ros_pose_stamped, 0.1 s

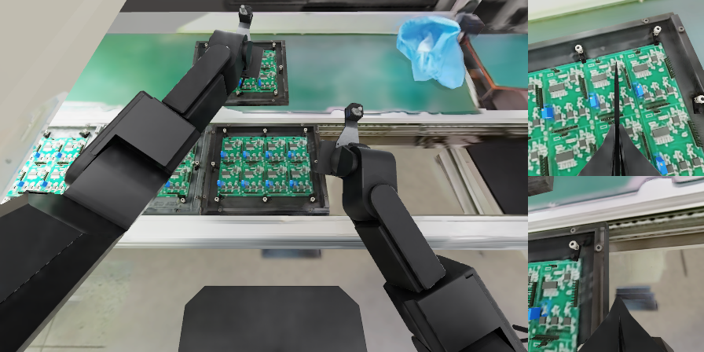R 535 -117 -15, 66 14 -74, -2 -98 -21, 0. L 778 72 40, 69 -11 -72, -21 -98 -5, 4. Base. Camera 220 24 431, 50 0 -86, 0 -100 0
right_pose: {position: {x: 0.5346, y: -0.1171, z: -0.0145}, orientation: {x: -0.932, y: 0.045, z: -0.348, w: 0.094}}
right_gripper: {position: 0.0000}
left_pose: {position: {x: 0.7778, y: 0.0720, z: 0.0396}, orientation: {x: 0.920, y: -0.110, z: 0.375, w: 0.016}}
left_gripper: {position: 0.0036}
base: {forward: 0.0000, left: 0.0000, turn_left: 0.000}

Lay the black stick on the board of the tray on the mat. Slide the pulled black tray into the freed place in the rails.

right_pose: {position: {x: 0.5338, y: -0.1083, z: -0.0171}, orientation: {x: -0.933, y: 0.044, z: -0.346, w: 0.094}}
left_pose: {position: {x: 0.7811, y: 0.0706, z: 0.0399}, orientation: {x: 0.920, y: -0.110, z: 0.377, w: 0.016}}
left_gripper: {position: 0.0000}
